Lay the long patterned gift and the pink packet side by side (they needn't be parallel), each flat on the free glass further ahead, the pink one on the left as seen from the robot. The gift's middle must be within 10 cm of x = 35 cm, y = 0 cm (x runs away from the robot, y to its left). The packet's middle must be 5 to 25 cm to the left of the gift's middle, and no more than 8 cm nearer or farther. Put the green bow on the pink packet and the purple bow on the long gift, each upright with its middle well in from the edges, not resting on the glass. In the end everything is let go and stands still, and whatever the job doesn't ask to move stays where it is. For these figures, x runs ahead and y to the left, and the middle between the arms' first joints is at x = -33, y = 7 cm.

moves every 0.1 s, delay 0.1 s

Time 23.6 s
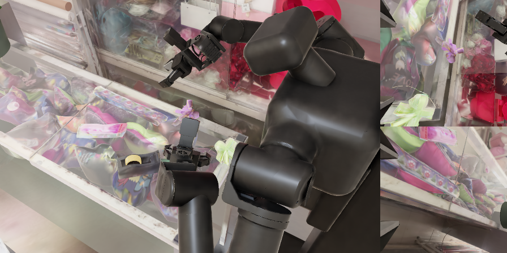C549 R470704487426567511514500599088e591667497 L500711409517564575596508472096e505685289

L530502510494517501495
L529504509494516501495
L517501507497510501500
L515501506498508500500
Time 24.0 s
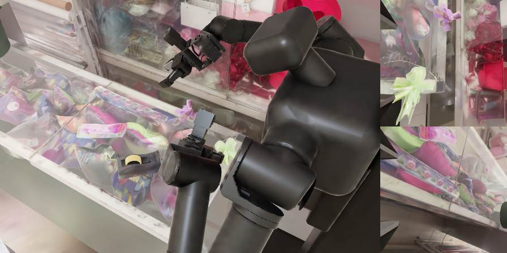C549 R470704487426567511514500599088e591667497 L511712412531570565588505453091e495685297

L516503505497508500500
L517503505497509500500
L512502504497507500500
L509502504498505500500
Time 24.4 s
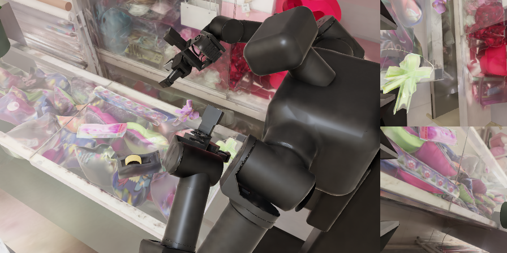C549 R470704487426567511514500599088e591667497 L517714413538572558582502443091e491685303

L509501504499504500500
L508501502498504500500e491497509
L506501502498504500500e490496508
L504501503499503501500
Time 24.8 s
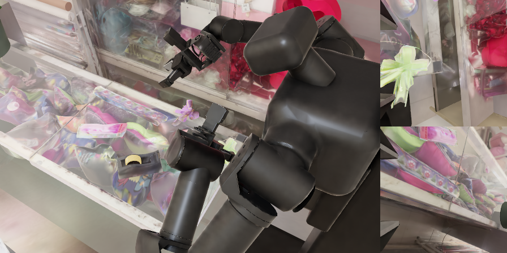C549 R470704487426567511514500599088e591667497 L521714414541573554579500439091e488685306

L505501502499503501500
L506501501499503500500
L504501502
L502500501
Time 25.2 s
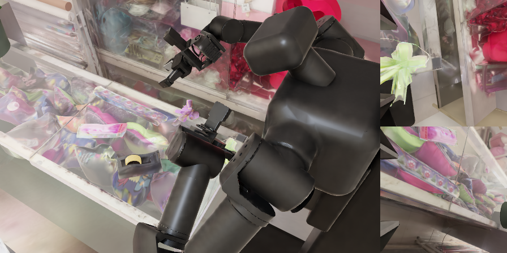C549 R470704487426567511514500599088e591667497 L523715414543574552577500436091e487685309

hold
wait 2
L505506508
L511513515
L512522514
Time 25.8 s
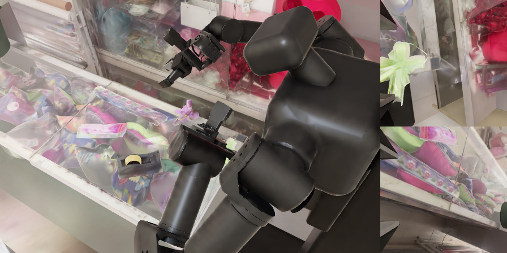C549 R470704487426567511514500599088e591667497 L525717417543574552577500436091e487686311

L509527510
L506528504
L505526501
L502516500499501500460
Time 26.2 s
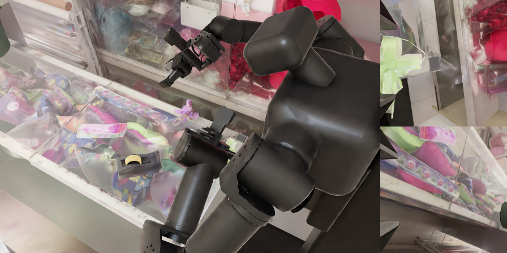C549 R470704487426567511514499599088e591667497 L527727420543574552577501436091e489688313

L501507499499500500460
L500501500500500500460
L500500500500500500460
L500500500500500500460
